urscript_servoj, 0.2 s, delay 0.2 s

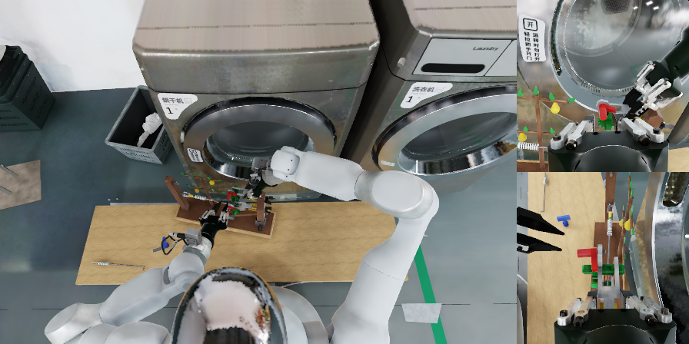R joints 59 65 -106 92 88 -25 -29, 508 18 448, 8 48 -87, 98 -17 0, 30. L joints 45 -37 13 -141 -78 20 -59, 450 89 501, 86 -27 -44, -21 -96 19, 25. Camera 41 -41 1491, 47 1 -88, -3 -100 -2
servoj([1.0344, 1.1425, -1.8529, 1.6011, 1.5376, -0.4316, -0.5075]) # right
rq_move(176) # right
servoj([0.7898, -0.6432, 0.2321, -2.4620, -1.3567, 0.3443, -1.0281]) # left
rq_move(190) # left

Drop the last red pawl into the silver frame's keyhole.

servoj([1.0499, 1.1253, -1.8532, 1.6792, 1.5309, -0.4278, -0.3832]) # right
rq_move(255) # right
servoj([0.7903, -0.6422, 0.2300, -2.4650, -1.3583, 0.3430, -1.0296]) # left
rq_move(187) # left
